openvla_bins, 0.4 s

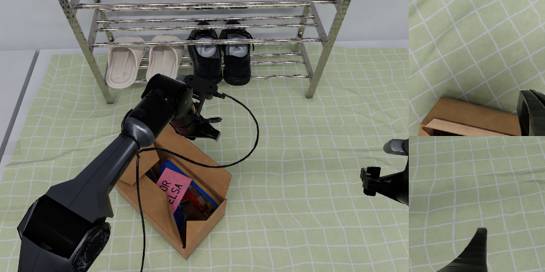R 366 78 624, 7 -14 99, 100 8 -6, 80. L -23 -8 734, 15 28 95, 88 40 -26, 0. Camera 777, 0 -54 -84

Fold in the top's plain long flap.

128 128 128 128 128 128 204 107 146 110 122 123 127 0
